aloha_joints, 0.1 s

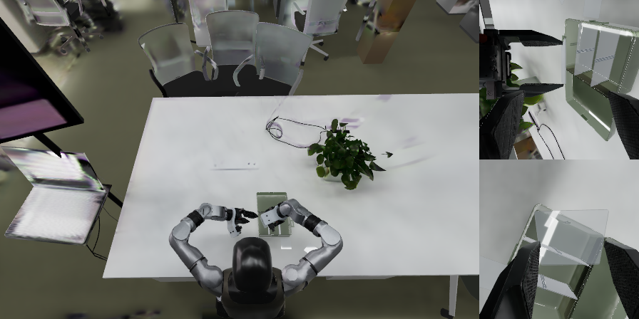R joints -92 -73 86 -9 36 8 57, 269 -83 144, 0 47 -88, 90 39 21, 48. L joints -97 63 -97 4 11 -46 -3, 262 -8 174, 2 -85 -52, -1 52 -85, 66. Camera -89 29 1192, 55 1 -83, 0 -100 -2
[-1.701, 1.099, -1.698, 0.078, 0.195, -0.802, -0.061, 0.81, -1.614, -1.266, 1.504, -0.159, 0.622, 0.132, 0.995, 0.59]

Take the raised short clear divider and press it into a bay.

[-1.701, 1.099, -1.698, 0.078, 0.195, -0.802, -0.061, 0.81, -1.618, -1.249, 1.490, -0.166, 0.626, 0.096, 0.990, 0.57]
